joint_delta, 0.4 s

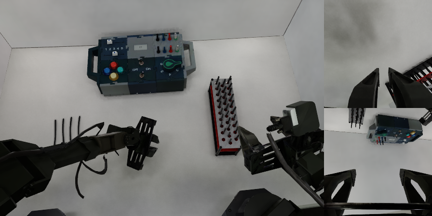R joints 31 -72 46 -17 63 21, 168 -247 385, 79 22 -57, -23 97 6, 71. L joints -46 16 38 -41 13 -72, 253 -27 76, 18 -42 -89, 84 -40 36, 13. Camera -31 -39 931, 43 -2 -90, -9 -100 -2

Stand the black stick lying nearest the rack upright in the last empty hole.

L528461599551408594501
